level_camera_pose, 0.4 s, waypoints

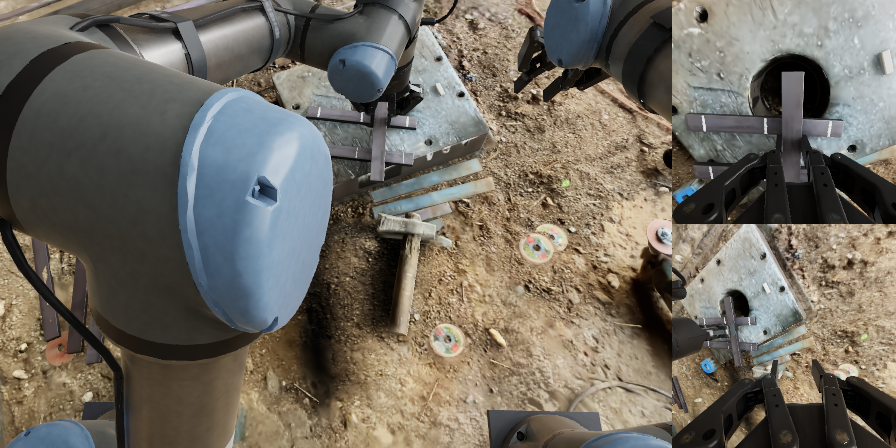R 292 561 447, -26 97 4, 96 26 -13, 44. L 77 716 504, 0 100 -1, 100 0 -8, 25. Camera 748, -1 93 38, 100 1 0
R573640362474597504596526487044 L519679376500600499600500492025

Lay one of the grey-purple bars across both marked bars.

L519681376500600499600500493039
